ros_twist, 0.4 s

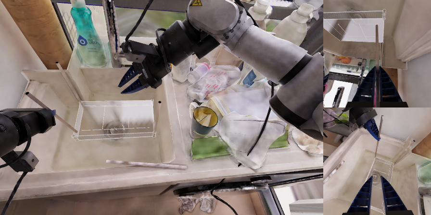R 429 47 129, -17 73 -66, 93 34 13, 21. L 375 256 92, 72 -13 -68, 5 99 -13, 9. Camera 115 7 507, 53 -15 -83, -10 -99 12

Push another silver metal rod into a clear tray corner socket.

right_twist: {linear: {x: -0.001, y: 0.003, z: 0.004}, angular: {x: 0.02, y: 0.00, z: 0.00}}
right_gripper: {position: 0.021}
left_twist: {linear: {x: 0.003, y: 0.011, z: -0.017}, angular: {x: 0.24, y: 0.07, z: -0.05}}
left_gripper: {position: 0.000}
